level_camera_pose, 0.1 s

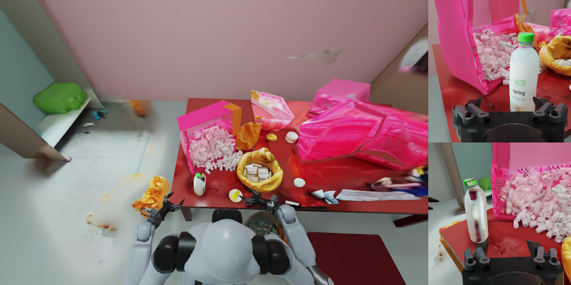R 214 1105 448, -74 35 58, 65 11 75, 69. L -212 1121 428, 48 35 81, 87 -3 -50, 90. Camera 1294, 2 78 62, 100 -2 0
R553776362426535558565511575069 L447780357548535581587497450090

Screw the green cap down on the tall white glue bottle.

R546774366419531550555511582068 L449779359551531580585497447090
